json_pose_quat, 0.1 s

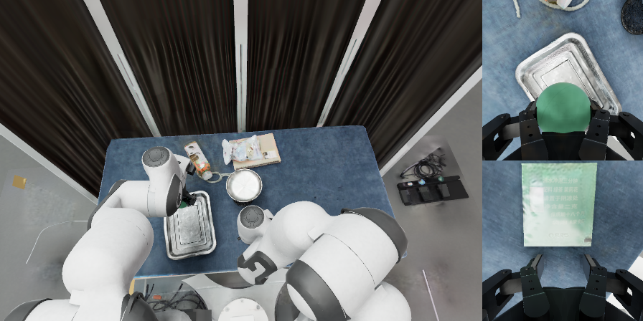R 286 -42 24, 0 -1 -100, -87 -49 1, 50. L 413 200 173, -1 0 -100, -39 -92 1, 50. Camera 50 -4 1171, 45 -1 -89, -5 -100 -1
{"right": {"position": [0.286, -0.042, 0.024], "rotation": [0.006, 0.863, -0.506, 0.003], "gripper": 0.050}, "left": {"position": [0.413, 0.200, 0.173], "rotation": [0.002, 0.980, -0.201, -0.003], "gripper": 0.050}}

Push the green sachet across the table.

{"right": {"position": [0.292, -0.038, 0.008], "rotation": [0.003, 0.861, -0.508, 0.002]}, "left": {"gripper": 0.011}}
